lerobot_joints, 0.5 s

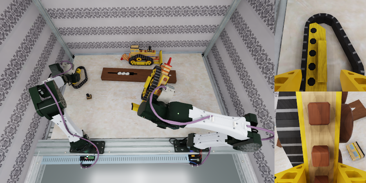R joints 74 73 72 -63 55 84, 199 -86 268, 85 4 -52, -18 -91 -37, 31. L joints 28 114 72 -7 20 20, 479 469 66, 71 -3 -71, -5 -100 0, 47. Camera -102 2 848, 49 1 -87, -1 -100 -1
{"right_j1.pos": 74.1, "right_j2.pos": 72.5, "right_j3.pos": 72.0, "right_j4.pos": -62.6, "right_j5.pos": 54.6, "right_j6.pos": 84.0, "right_grip.pos": 34, "left_j1.pos": 27.8, "left_j2.pos": 113.7, "left_j3.pos": 72.2, "left_j4.pos": -6.5, "left_j5.pos": 19.6, "left_j6.pos": 19.9, "left_grip.pos": 51}

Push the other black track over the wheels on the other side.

{"right_j1.pos": 74.1, "right_j2.pos": 72.5, "right_j3.pos": 72.0, "right_j4.pos": -62.6, "right_j5.pos": 54.6, "right_j6.pos": 84.0, "right_grip.pos": 0, "left_j1.pos": 26.2, "left_j2.pos": 119.2, "left_j3.pos": 75.2, "left_j4.pos": -3.1, "left_j5.pos": 18.5, "left_j6.pos": 18.4, "left_grip.pos": 51}
